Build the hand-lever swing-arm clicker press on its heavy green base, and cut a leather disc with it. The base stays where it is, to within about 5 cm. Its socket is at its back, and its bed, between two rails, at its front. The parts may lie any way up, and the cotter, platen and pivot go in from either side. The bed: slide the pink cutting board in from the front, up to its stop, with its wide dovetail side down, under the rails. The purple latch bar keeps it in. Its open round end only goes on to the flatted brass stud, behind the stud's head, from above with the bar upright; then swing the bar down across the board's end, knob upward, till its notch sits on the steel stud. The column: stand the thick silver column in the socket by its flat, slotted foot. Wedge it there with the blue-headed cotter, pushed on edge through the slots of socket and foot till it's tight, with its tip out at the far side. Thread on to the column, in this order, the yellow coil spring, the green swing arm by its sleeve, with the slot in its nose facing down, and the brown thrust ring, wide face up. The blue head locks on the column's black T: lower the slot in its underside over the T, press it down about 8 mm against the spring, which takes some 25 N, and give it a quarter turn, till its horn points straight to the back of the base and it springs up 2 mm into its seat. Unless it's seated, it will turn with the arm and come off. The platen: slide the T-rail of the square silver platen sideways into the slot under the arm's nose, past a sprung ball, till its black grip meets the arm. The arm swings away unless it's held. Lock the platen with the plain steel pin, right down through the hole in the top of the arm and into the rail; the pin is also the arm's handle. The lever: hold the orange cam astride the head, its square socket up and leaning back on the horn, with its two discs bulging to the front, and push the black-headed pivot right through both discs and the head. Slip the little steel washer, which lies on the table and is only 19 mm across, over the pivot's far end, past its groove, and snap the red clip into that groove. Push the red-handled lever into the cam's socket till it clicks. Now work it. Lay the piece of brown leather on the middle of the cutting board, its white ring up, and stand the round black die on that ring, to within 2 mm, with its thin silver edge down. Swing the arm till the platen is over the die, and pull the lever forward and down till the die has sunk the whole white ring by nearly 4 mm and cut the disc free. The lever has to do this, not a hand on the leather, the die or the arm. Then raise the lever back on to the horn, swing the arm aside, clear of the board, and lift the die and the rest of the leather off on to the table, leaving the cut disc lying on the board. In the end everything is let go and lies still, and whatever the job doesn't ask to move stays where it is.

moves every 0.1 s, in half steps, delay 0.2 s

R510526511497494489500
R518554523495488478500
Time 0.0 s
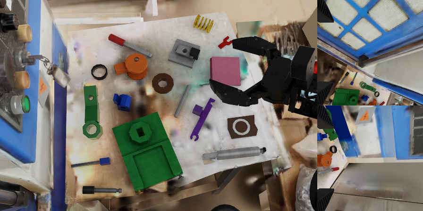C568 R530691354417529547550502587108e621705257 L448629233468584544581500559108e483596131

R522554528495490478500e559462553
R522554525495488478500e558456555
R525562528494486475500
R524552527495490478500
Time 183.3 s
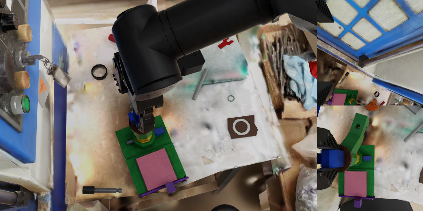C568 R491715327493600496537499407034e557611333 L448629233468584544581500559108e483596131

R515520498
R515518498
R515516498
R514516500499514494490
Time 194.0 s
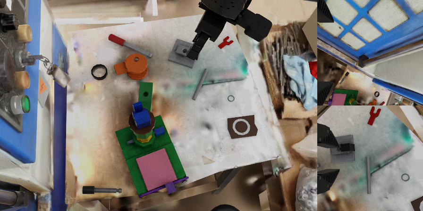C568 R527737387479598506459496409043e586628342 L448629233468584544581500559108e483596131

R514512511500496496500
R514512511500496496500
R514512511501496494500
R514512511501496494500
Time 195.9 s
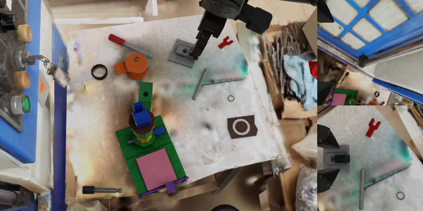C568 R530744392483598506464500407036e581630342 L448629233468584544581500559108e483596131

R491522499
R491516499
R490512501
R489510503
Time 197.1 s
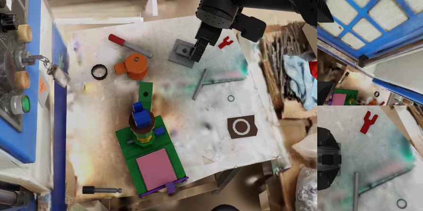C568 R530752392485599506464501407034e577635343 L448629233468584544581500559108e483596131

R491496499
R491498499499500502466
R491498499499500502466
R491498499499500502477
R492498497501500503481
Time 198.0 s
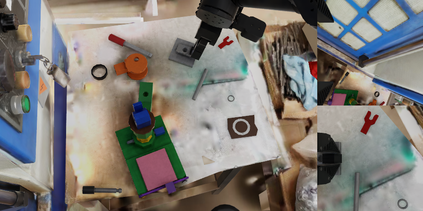C568 R529752392485599506464500407020e577635343 L448629233468584544581500559108e483596131

R494498499
R494498499
R496498500
R496498500
R494498499
R494498499
R496498500
R496498500
R494498499
R494498499
R496498500
R494466499
R493434496
R485440472501494503490
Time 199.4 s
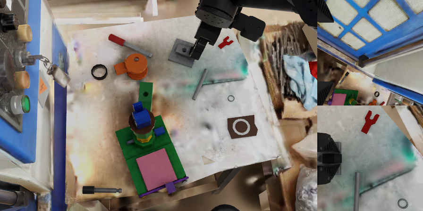C568 R529750391485599505465499407020e578634343 L448629233468584544581500559108e483596131

R480466445501488503490
R481482432499486502490
R480482431499486502490
R478484430499484502490
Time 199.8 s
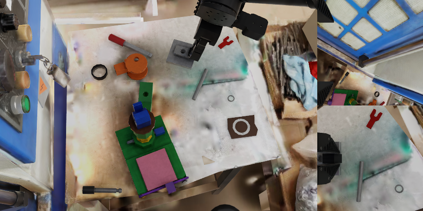C568 R527742383484599505471500404020e582628342 L448629233468584544581500559108e483596131

R475484427499484502490
R474482429499484502490
R472480428498484503490e518502497
R473482434500486504490e517504499
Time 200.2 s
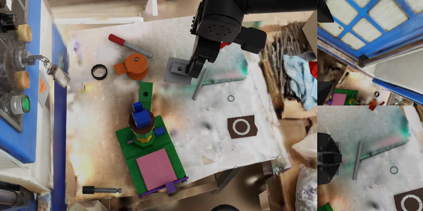C568 R524741369485599502481499402020e586626341 L448629233468584544581500559108e483596131

R478488456500490504490
R482488465499492502490
R482486468501492503490
R481486467501492503490
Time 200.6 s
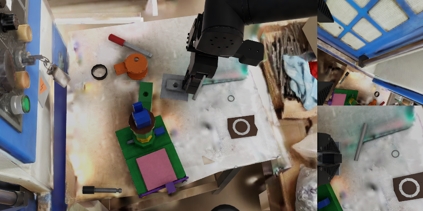C568 R522739359484599500488498401020e588626341 L448629233468584544581500559108e483596131

R484488473499494502490
R485490479
R486490482501496503490
R488490485501494503490
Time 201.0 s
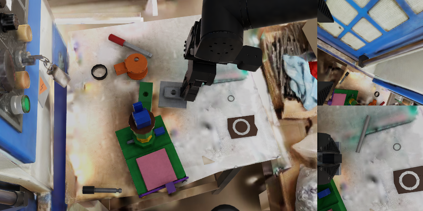C568 R520738353484599499492498400020e588625341 L448629233468584544581500559108e483596131

R488490485
R487490487
R488490485501496503490
R489490491
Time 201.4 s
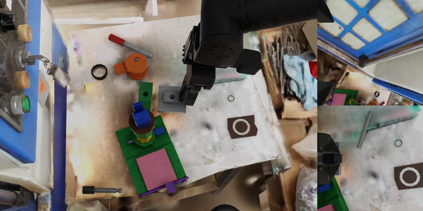C568 R519738350484599499494498400020e588625341 L448629233468584544581500559108e483596131

R490492496
R491492499
R491492499
R491492499
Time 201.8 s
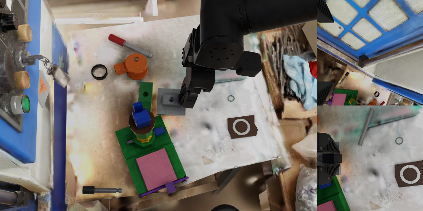C568 R519737349484599499495498400020e588625341 L448629233468584544581500559108e483596131

R491494499
R493494500
R496496500
R496496500
R494496501
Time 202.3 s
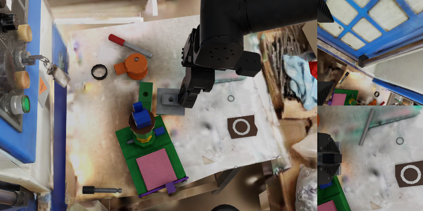C568 R519737349483599499495498400020e588625341 L448629233468584544581500559108e483596131

R494496501
R494496501
R494496501
R494496501
R496496500
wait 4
R489498498501502498490
R479498499504504498490
R478500501
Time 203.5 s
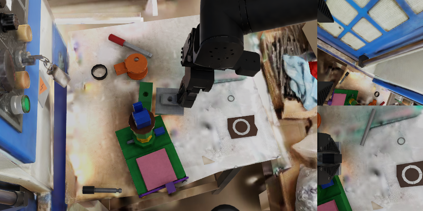C568 R517736349483599499495498400020e587624341 L448629233468584544581500559108e483596131

R482502498
R484500499
R487500501
R489500503
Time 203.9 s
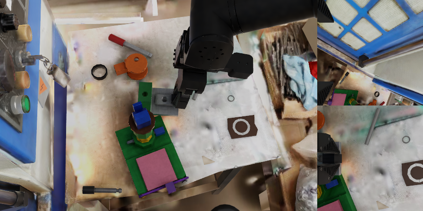C568 R514736348484599501494500400020e583623341 L448629233468584544581500559108e483596131

R489500503
R487500501
R488500500
R488502500
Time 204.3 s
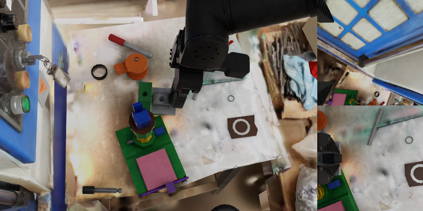C568 R512736349484599501494500400020e581623341 L448629233468584544581500559108e483596131

R488502500
R488500500
R490500501
R490500501
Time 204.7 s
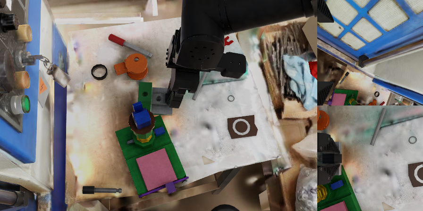C568 R510736349484599501494500400020e579623341 L448629233468584544581500559108e483596131

R488500500
R491500499
R496502500
hold
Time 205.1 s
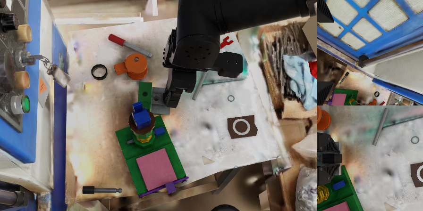C568 R509736349484599501494500400020e577623341 L448629233468584544581500559108e483596131

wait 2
R498500499500502500517
R498500499500502500517
R500500500500500500514
R502502501500500500506
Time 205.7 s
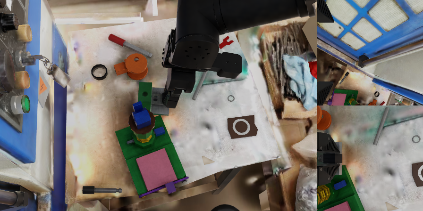C568 R508736349484599501493500400030e577623341 L448629233468584544581500559108e483596131

hold
hold
hold
hold
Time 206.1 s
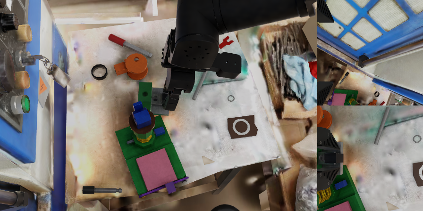C568 R508736349483599501493500400035e578622341 L448629233468584544581500559108e483596131

R504500500
R504498500
R507460500
R514426500
R501440503500516500500
R492472502498532499500
R495496504498538496511
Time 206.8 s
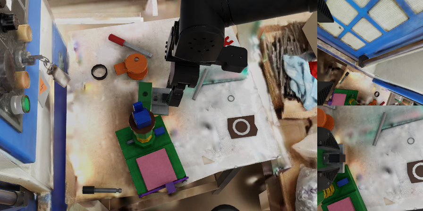C568 R509726348484599501488499401035e579619340 L448629233468584544581500559108e483596131

R499508506499538494511
R500512507497538493514
R501514506496538495509e495514504
R503514507497538493512e500516504
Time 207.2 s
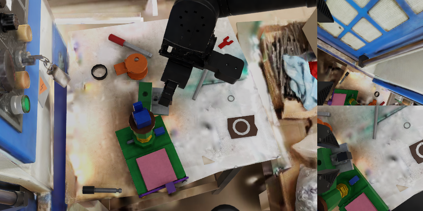C568 R506725348486599503461497408047e578619339 L448629233468584544581500559108e483596131

R499512502496538495509
R495510504496538495512
R502514504496538495509
R502514504497538493512
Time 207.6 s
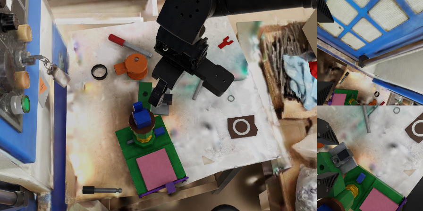C568 R504727349489599503437496422059e577620340 L448629233468584544581500559108e483596131

R504514500497536493509
R503512499496536495512
R504512498496536495509
R504512500496538495512
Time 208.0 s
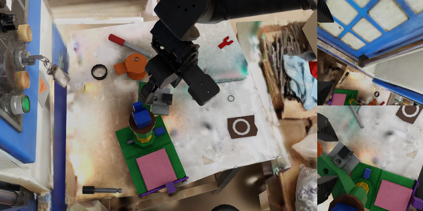C568 R503728349492600504418495443072e577621340 L448629233468584544581500559108e483596131

R503512499494538494509e508516505
R503514499495536492512e506518506
R493510496495536497509
R492508495497536498512
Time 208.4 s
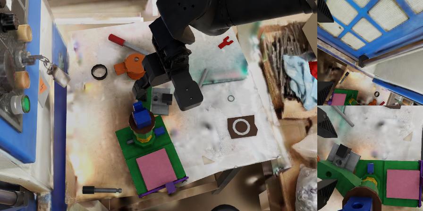C568 R502730350497600503405498468085e578622341 L448629233468584544581500559108e483596131

R493508496496536495509
R494508494496536495512
R493506496497536498509
R497504493497520498506
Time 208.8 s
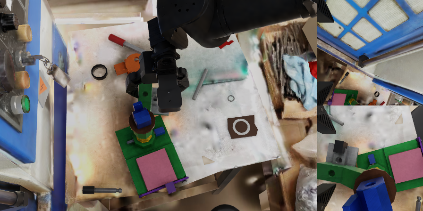C568 R500732350499600501400499496098e577623341 L448629233468584544581500559108e483596131

R499502494
Re503508502
Re503508502
hold
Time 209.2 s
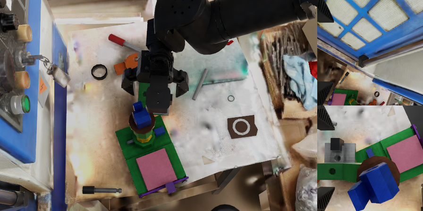C568 R500732350500600499400500505104e577624341 L448629233468584544581500559108e483596131

hold
hold
R503520499
R503538499
R503532499
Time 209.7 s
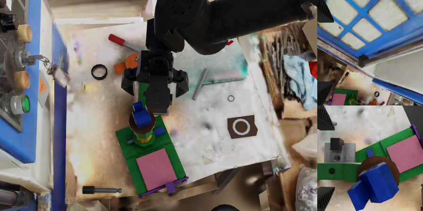C568 R500733350499600499400499505104e577625341 L448629233468584544581500559108e483596131

R504528500
R503528499
R506528499
R506524501
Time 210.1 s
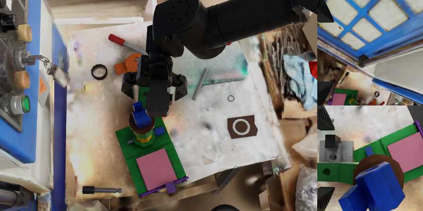C568 R499739349499600499400499505104e575627342 L448629233468584544581500559108e483596131

R506520501
R507504500498500499487
R506490501498500499487e513502501
R505488503500500500474
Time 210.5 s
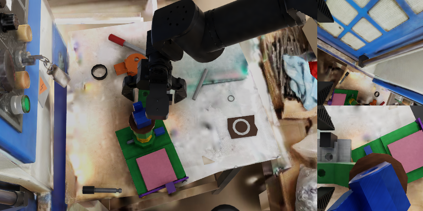C568 R499741349499600499400499505102e574629342 L448629233468584544581500559108e483596131

R496492500500500500480
R497498498500500500487
R500500496500498500494
R502502497
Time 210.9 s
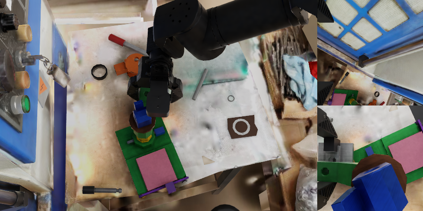C568 R499740350499600499400499505079e575629342 L448629233468584544581500559108e483596131

R502502497
R503502495
R503502495
R503502495
R503502495
R503502495
R502502497
R504502498
R504502498
R504502498
R502502497
R502502497
R504502498
R504502498
R497498498498500499488
R491494499498500499488
R489494498498500499484
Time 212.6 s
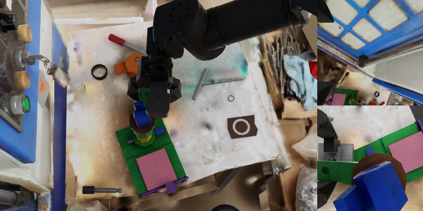C568 R499739350499600499400499505077e575629342 L448629233468584544581500559108e483596131

R489494498500500500489
R491494499500500500486
R490494501500500500489
R493496500500500500487
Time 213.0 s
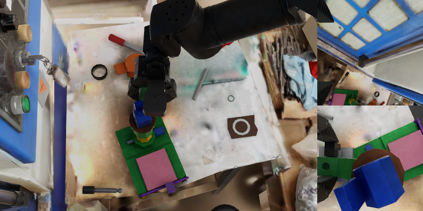C568 R498738350499600499400499505062e574628342 L448629233468584544581500559108e483596131

R493496500500500500487
R493496500500500500487
R493496500
R493496500
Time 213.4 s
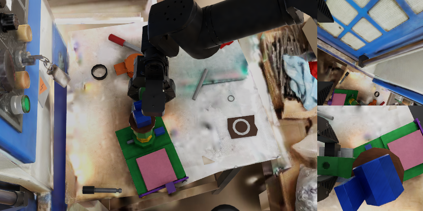C568 R497738350500600499400500504062e573628342 L448629233468584544581500559108e483596131

R493496500
R493496500
R494496501
R496496500
R496496500
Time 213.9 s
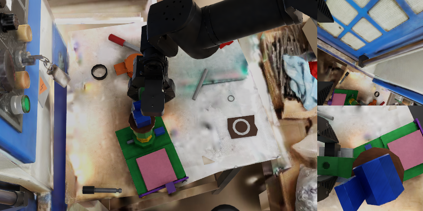C568 R497738350500600499400500504062e573628342 L448629233468584544581500559108e483596131

R496496500
R496496500
R496496500
R496498500
R497498501
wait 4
R497498501499500502516
R497498501499500502516
R502502504501500498512
R508506505501502498505
R508506505
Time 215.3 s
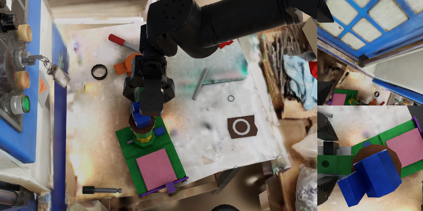C568 R496737349499600498400499504075e573628342 L448629233468584544581500559108e483596131

R510506504
R508506503
R508502503
R508500503
R508464505
R509430508
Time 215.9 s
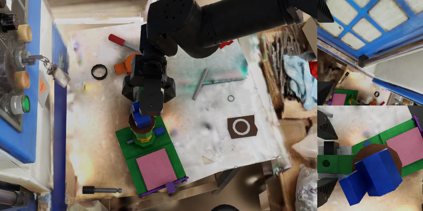C568 R495737349498600498400498505076e574627342 L448629233468584544581500559108e483596131

R494442532501518498488
R487474551501534498488
R491498560500538496473e483518504
R491506560500538496479e479524503
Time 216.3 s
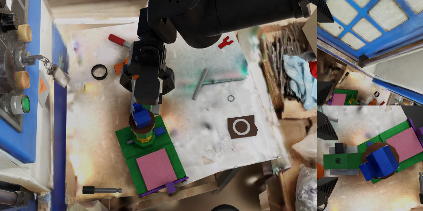C568 R494726354498600498401499517068e574625341 L448629233468584544581500559108e483596131

R488514554499540497486
R487516551499540494495
R484520544500538496500
R483526542500538496500
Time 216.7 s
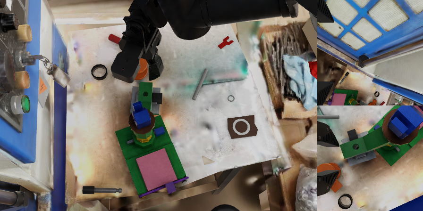C568 R490726365499600497410500544048e569628341 L448629233468584544581500559108e483596131

R480532535499538497500
R479536534502540497500
R477540526502540497500
R475542522502538497500e446546488
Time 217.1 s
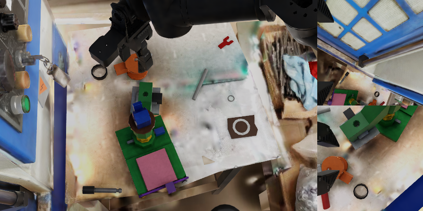C568 R484731373499600498427500568047e559632340 L448629233468584544581500559108e483596131

R477542518500534496500e449548487
R481540512499530497500
R486534510501524498500
R496522507501514498500
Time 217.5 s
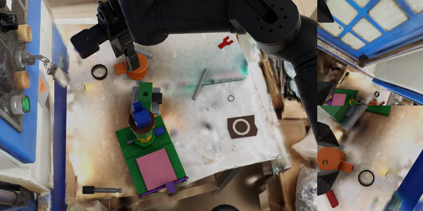C568 R478737376499600499446500584047e550639338 L448629233468584544581500559108e483596131

R499518506499510497500
R496518510499512497500
R499518506499512497500
R500518504499512497500
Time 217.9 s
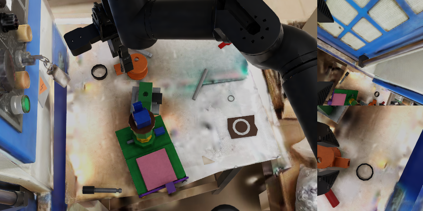C568 R475740378499600499454500589047e544643335 L448629233468584544581500559108e483596131

R500516507502510497500
R499516506502510497500
R500516504501510498500
R502514504499508497500
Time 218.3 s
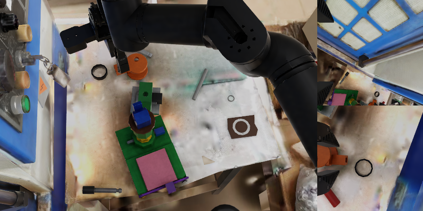C568 R474742379499600500461500592047e540646333 L448629233468584544581500559108e483596131

R505510503
R506506501
R508506503
R511504502
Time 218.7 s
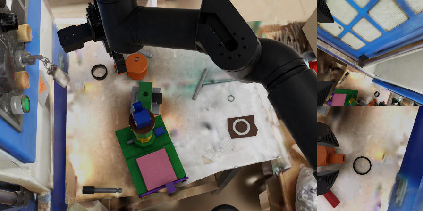C568 R473743379499600500464500593047e538647331 L448629233468584544581500559108e483596131

R509504501
R508504503
R507504504
R508504503
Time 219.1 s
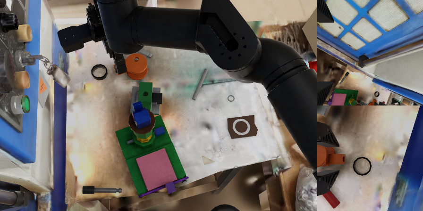C568 R473743379499600499464500593047e538647331 L448629233468584544581500559108e483596131

R508504503
R508506503
R510506504
R509506501
R509506501
R508504503
R510504504
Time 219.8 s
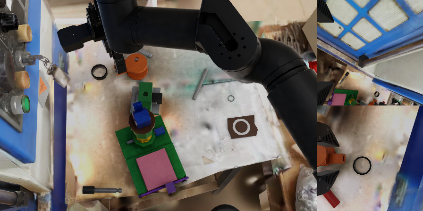C568 R473743379499600500464500593047e538648331 L448629233468584544581500559108e483596131

R510504504
R510524504501500498490
R510538504501500498490
R512542500499500497493
R509534501
R508528503
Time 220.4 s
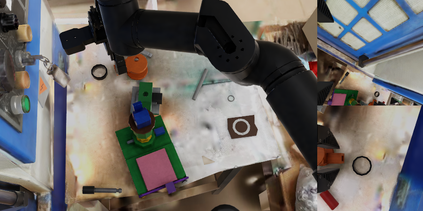C568 R473748379499600499464500593039e537650331 L448629233468584544581500559108e483596131

R508524503
R508520503
R510518504
R508518503
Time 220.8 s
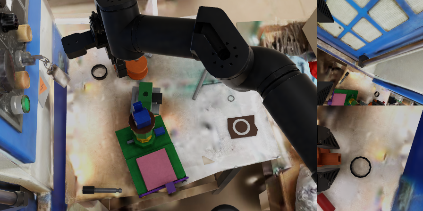C568 R473752379499600499464500593039e536653330 L448629233468584544581500559108e483596131

R508516503
R508514503
R508512503
R508510503
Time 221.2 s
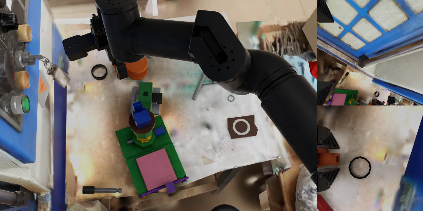C568 R473754379499600499464500593039e536655329 L448629233468584544581500559108e483596131

R508506503
R508504503
R507504504
R508504503
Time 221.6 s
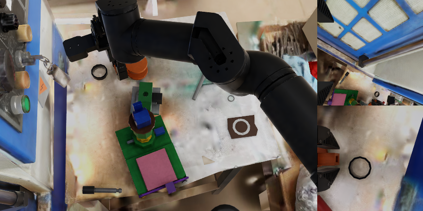C568 R473755379499600500464500593039e535655329 L448629233468584544581500559108e483596131

R508504503502500497462
R508506503502500497462
R508504503501498498473
R510504504501500498478
R510504504499500497477
